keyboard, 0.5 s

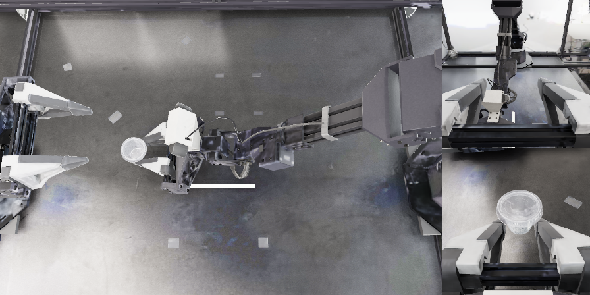R -161 730 230, -93 35 7, 8 0 100, 32. L -184 479 175, 100 0 1, 1 0 -100, 60. Camera 774, -1 95 31, 100 1 0

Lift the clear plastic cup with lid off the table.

R> d121 r7 s47 q5 x4 L> d68 f63 s15 e1 j8
